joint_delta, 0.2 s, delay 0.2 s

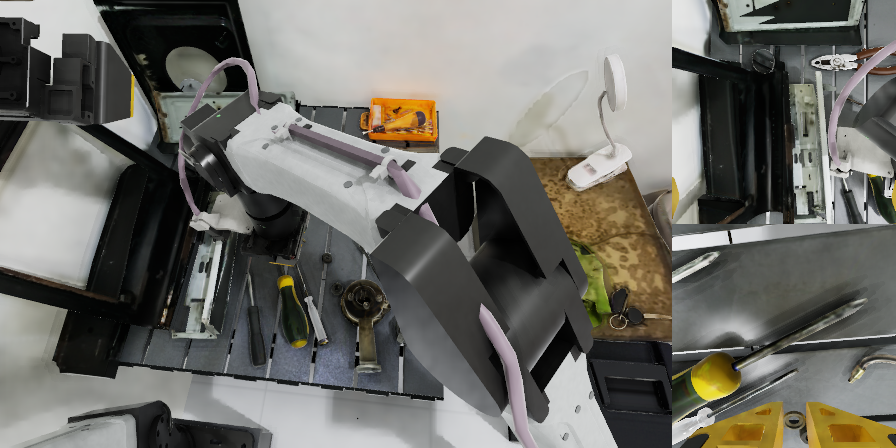R joints 53 133 112 -70 1 -33, 272 124 50, -1 -1 -100, 100 -8 -1, 9. L joints 14 78 99 -83 6 11, 281 281 322, 48 2 -88, 2 -100 -1, 94. Camera 55 2 558, 46 10 -88, 11 -99 -6

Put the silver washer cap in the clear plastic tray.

R428458483503506518496
